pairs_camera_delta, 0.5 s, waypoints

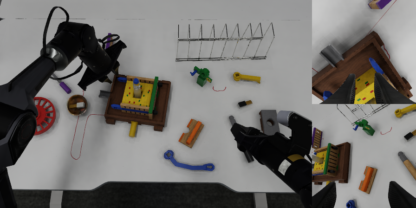R 209 66 676, -30 -38 88, 83 35 43, 61. L -129 -82 858, 20 30 93, 69 -72 9, 21. Camera 853, -1 -42 -91

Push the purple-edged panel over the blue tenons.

R: position x=+0 y=+0 z=+0 rotation rx=-0.1 ry=+0.1 rz=+0.0 grip=+1 | L: position x=-16 y=-44 z=+25 rotation rx=+11.3 ry=+0.3 rz=+23.3 grip=+1
